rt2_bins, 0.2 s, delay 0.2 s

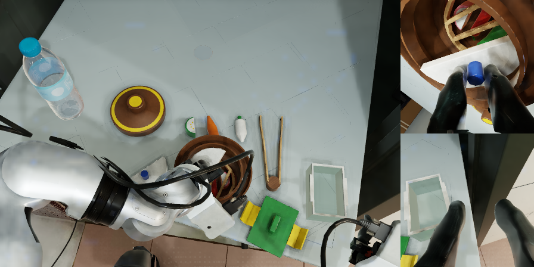R 230 -300 109, 82 -32 -47, -36 -93 0, 26. L 300 -9 85, 51 -13 -85, -53 73 -43, 15. Camera 88 -32 681, 43 5 -90, 11 -99 0

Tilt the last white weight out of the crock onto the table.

0 128 128 128 128 128 128 161 128 127 143 120 114 129 255
